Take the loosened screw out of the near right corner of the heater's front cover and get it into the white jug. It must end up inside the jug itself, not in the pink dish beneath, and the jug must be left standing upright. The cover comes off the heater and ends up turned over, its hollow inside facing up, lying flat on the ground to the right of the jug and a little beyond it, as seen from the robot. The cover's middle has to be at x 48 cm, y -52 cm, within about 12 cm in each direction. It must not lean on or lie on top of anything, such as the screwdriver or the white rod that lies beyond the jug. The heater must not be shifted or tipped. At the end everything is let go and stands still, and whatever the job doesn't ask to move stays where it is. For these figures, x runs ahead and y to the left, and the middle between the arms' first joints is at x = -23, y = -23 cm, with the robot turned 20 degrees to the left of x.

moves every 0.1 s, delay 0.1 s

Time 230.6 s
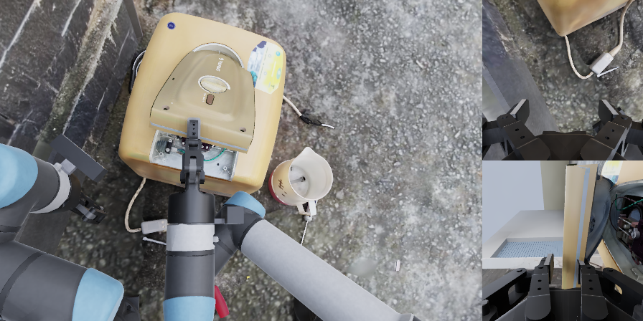C575 R498620292500501600500600499027 L441663263499600500579501438085

R502491506502500500483
R501495503501500500484
R500499501500500500475
R500499501500500500487
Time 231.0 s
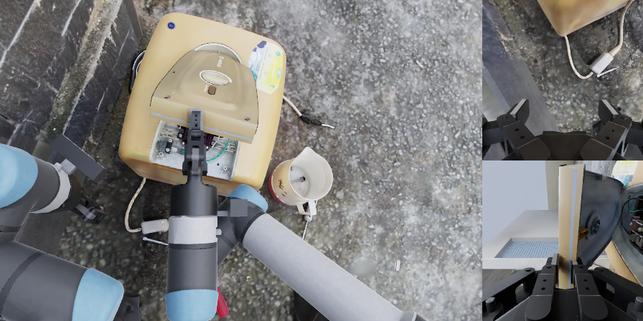C575 R499616294500499600501600501013 L441663263499600500579501438085

R500499500500500500487
R500499500500500500487
R500491496
R499484492
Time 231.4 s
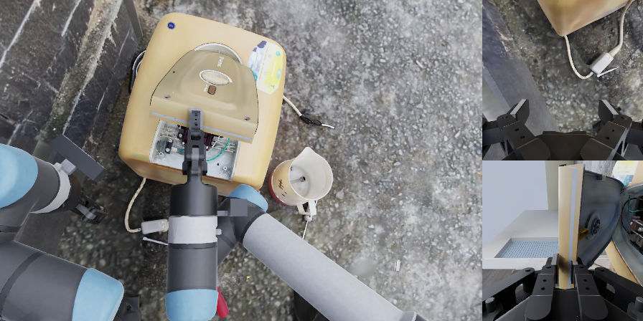C575 R498616294500499600501600501013 L441663263499600500579501438085

R498467488
R497457487
R506448488
R514448490
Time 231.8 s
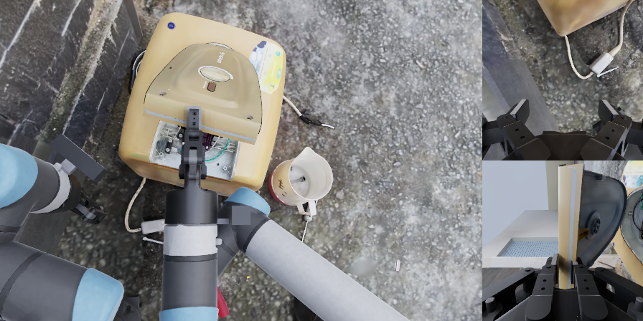C575 R498602290500499600501600501013 L441663263499600500579501438085

R524454493
R527460495
R519478497
R508490498
